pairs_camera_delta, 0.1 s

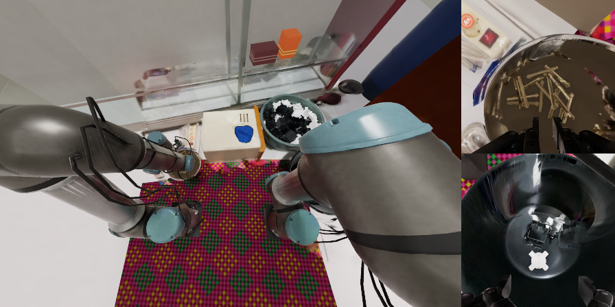R 587 105 658, 1 38 92, 10 -92 38, 87. L -354 51 888, -1 40 92, 64 71 -30, 22. Camera 747, -1 -38 -93

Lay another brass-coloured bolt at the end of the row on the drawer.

R: position x=+0 y=+0 z=+0 grip=+1 | L: position x=+30 y=+18 z=+45 rotation rx=-0.9 ry=-4.8 rz=-7.6
